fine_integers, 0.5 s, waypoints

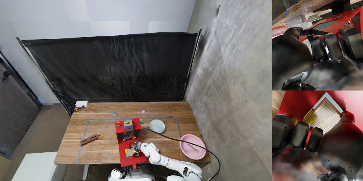R 362 -13 95, -24 27 -93, -96 -19 19, 65, tips -3 -121 247, -4 -201 248, 13 -140 144, 30 -147 140, 45 -146 122. L 223 47 71, 53 -66 -53, 73 3 69, 13, tips -36 147 235, -37 168 234, -17 145 148, 0 151 137, 18 158 128. Camera -85 -9 1340, 71 -4 -71, -5 -100 1
36212,-1303,9517,-23206,19613,5627,6475,-333,-12092,24706,-388,-20065,24777,1282,-13965,14408,2956,-14697,13961,4511,-14605,12229,22327,4703,7096,16952,12898,314,1297,-3611,14682,23483,-3692,16824,23436,-1665,14478,14838,-14,15122,13744,1817,15804,12785

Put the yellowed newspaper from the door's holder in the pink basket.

31787,-2155,11776,-23181,19611,5604,2112,-336,-12082,24706,-381,-20047,24776,1282,-13965,14408,2955,-14700,13959,4511,-14606,12229,22660,4831,7358,16885,12898,407,0,-3610,14665,23492,-3691,16830,23441,-1665,14477,14840,-11,15116,13749,1814,15808,12781
